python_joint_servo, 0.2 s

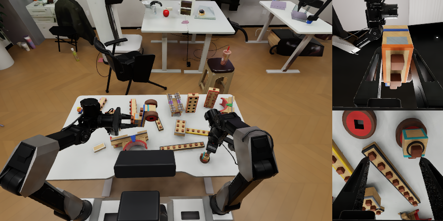R joints 8 99 -68 58 1 125, 235 -300 93, 1 0 -100, -89 46 -1, 61. L joints -20 97 -56 -21 -64 -157, 284 58 269, 6 -98 -20, 100 5 8, 31. Camera -86 -54 804, 62 -4 -78, -4 -100 1
right.servo_j([0.143, 1.723, -1.178, 1.008, 0.023, 2.186])
right.gripper.move(0.061)
left.servo_j([-0.343, 1.690, -0.985, -0.358, -1.120, -2.735])
left.gripper.move(0.031)

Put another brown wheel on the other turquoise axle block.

right.servo_j([0.058, 1.785, -1.229, 1.000, 0.022, 2.172])
right.gripper.move(0.073)
left.gripper.move(0.000)
